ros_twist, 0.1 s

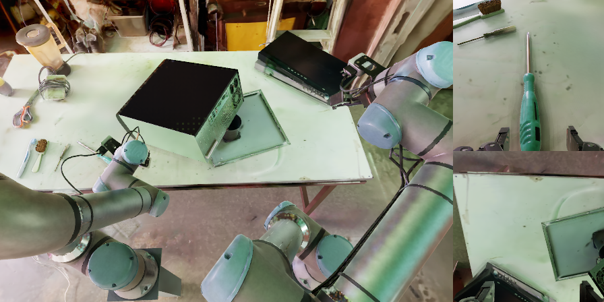R 373 -357 411, 47 3 -88, -3 100 2, 87. L 410 421 50, 34 51 -79, 82 -57 -1, 62. Camera -107 9 995, 50 -2 -86, -3 -100 1

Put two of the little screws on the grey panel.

right_twist: {linear: {x: 0.000, y: 0.000, z: 0.000}, angular: {x: 0.00, y: 0.00, z: 0.00}}
right_gripper: {position: 0.087}
left_twist: {linear: {x: -0.023, y: -0.098, z: 0.065}, angular: {x: -0.53, y: 0.40, z: -0.12}}
left_gripper: {position: 0.062}
